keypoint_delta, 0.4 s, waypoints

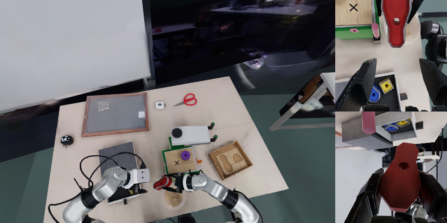R -5 883 157, -87 48 10, -12 -2 -99, 43. L -86 866 147, 59 81 -2, 10 -11 -99, 57. Camera 1067, 1 87 50, 100 -1 0

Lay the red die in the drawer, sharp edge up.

R489496510490495468503498500 L500500500499501504501500495
